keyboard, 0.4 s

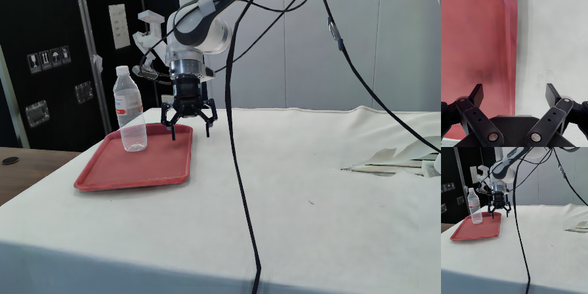R -108 369 967, 2 90 -43, 100 1 5, 89. Camera 391, -3 38 92, 100 8 0

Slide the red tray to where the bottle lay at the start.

> x1
